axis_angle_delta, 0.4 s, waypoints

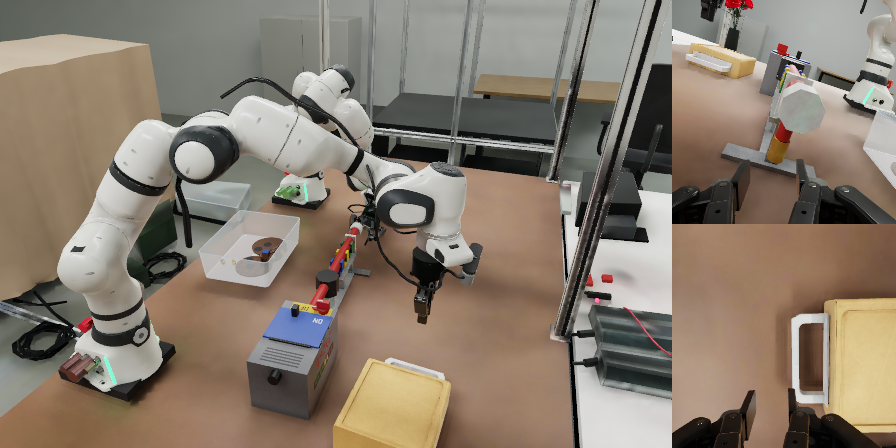R 646 -275 182, 0 0 -100, -4 -100 0, 34. L 339 198 67, 1 -99 -17, -95 -6 31, 44. Camera 767 -1175 890, -31 83 -47, 94 35 0

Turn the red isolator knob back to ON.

right position: 0.0 -0.1 2.1; rotation: -0.95 -0.16 -0.27 0.4; gripper: 3.4
left position: 0.0 0.0 0.0; rotation: 0.33 -0.21 -0.92 0.2; gripper: 4.4
